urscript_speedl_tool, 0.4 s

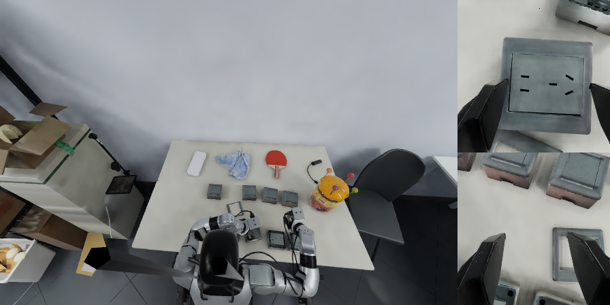R 318 917 348, -10 67 73, 99 1 12, 49. L 122 976 298, 56 82 12, 21 0 -98, 68. Camera 1033, 0 76 65, 100 0 0

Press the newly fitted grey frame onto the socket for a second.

speedl(in_tool([0.000, 0.000, 0.000, 0.00, 0.00, 0.00]), a=5) # right
rq_move(99) # right
speedl(in_tool([-0.010, 0.000, 0.015, -0.01, 0.00, 0.00]), a=5) # left
rq_move(42) # left
